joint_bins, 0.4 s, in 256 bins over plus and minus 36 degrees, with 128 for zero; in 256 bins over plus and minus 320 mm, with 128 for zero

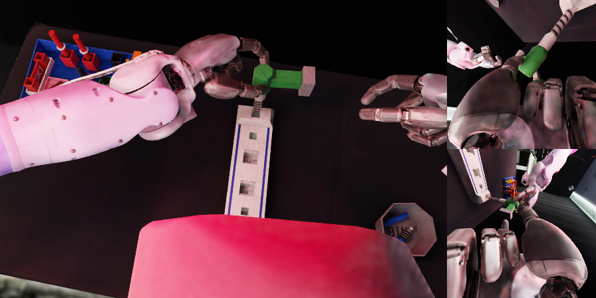R joints 94 -73 -4 108 -24 7 -24, 453 -155 269, -7 87 -48, -78 25 57, 36, tips -54 -66 200, -49 -111 200, -28 -75 101, -8 -76 93, 11 -84 84. L joints 93 -43 -17 93 -56 -19 -5, 518 12 217, 5 -77 -64, 100 6 1, 31, tips -49 75 196, -48 117 195, -28 79 96, -7 80 91, 13 87 82. Camera 172 37 790, 34 4 -94, 13 -99 0

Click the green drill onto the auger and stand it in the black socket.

128 128 128 128 128 128 128 105 128 128 128 128 128 128 128 128 128 128 128 128 128 128 128 112 121 150 120 123 130 126 0 128 128 128 128 128 128 128 128 128 128 128 128 128 128 128
